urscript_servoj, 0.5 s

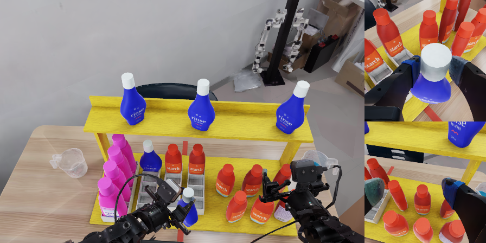R joints 30 106 -69 126 88 -11 31, 303 -248 325, 93 22 -30, 23 -97 0, 67. L joints -16 -40 55 120 -30 15 21, 265 -22 233, 66 -66 -36, -70 -71 1, 32. Camera -79 -25 940, 65 4 -76, 5 -100 0
servoj([0.5191, 1.8561, -1.2006, 2.2069, 1.5301, -0.1835, 0.5473]) # right
rq_move(66) # right
servoj([-0.2765, -0.7026, 0.9590, 2.0947, -0.5217, 0.2567, 0.3635]) # left
rq_move(165) # left

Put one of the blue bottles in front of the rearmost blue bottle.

rq_move(64) # right
servoj([-0.2696, -0.6644, 0.8454, 2.0887, -0.4976, 0.5121, 0.4297]) # left
rq_move(255) # left
